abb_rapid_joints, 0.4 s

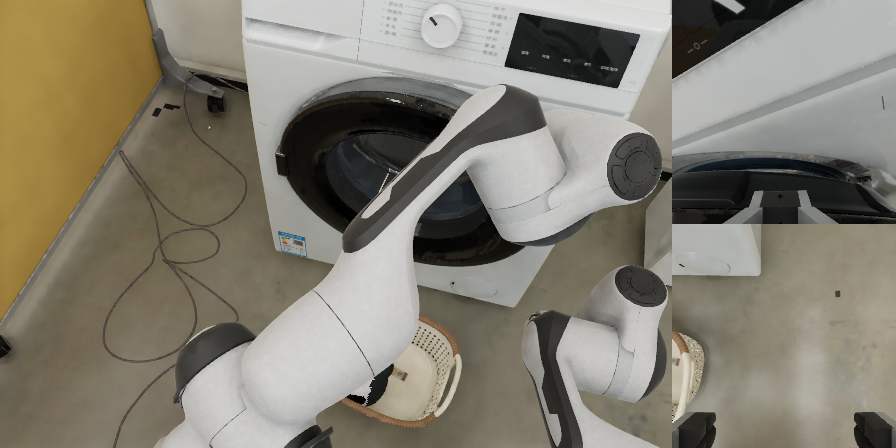R joints -1 -39 -1 -159 -1 120 44, 325 -262 310, 0 0 -100, -1 -100 0, 78. L joints 17 -9 -56 -88 35 102 16, 487 -61 661, 64 32 -70, -5 -89 -45, 0. Camera -132 51 1393, 49 12 -87, 25 -97 0
T_ROB_R: MoveAbsJ [-1.0,-39.3,-0.8,-159.1,-1.0,119.9,44.4], vmax, fine, tool0;
T_ROB_R: g_MoveTo 78.0;
T_ROB_L: MoveAbsJ [16.9,-8.6,-56.3,-88.4,34.8,101.9,15.6], vmax, fine, tool0;
T_ROB_L: g_MoveTo 0.1;

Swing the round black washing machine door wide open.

T_ROB_L: MoveAbsJ [18.3,-6.7,-56.2,-90.5,33.6,103.9,16.9], vmax, fine, tool0;
T_ROB_L: g_MoveTo 0.0;
